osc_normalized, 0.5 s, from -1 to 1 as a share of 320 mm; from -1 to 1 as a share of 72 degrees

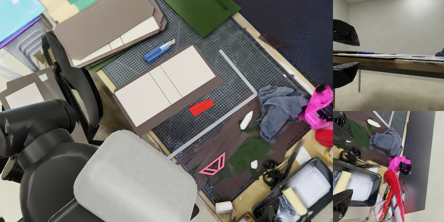R 379 -332 201, 79 22 -58, 27 -96 1, 92. L 126 221 11, 98 20 -1, -1 -2 -100, 33. Camera 149 -19 1024, 15 18 -97, 77 -64 0

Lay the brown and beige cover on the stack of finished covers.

[0.000, 0.000, 0.000, 0.000, 0.000, 0.000, -1.00, 0.002, -0.002, -0.003, 0.004, -0.005, 0.002, 0.31]
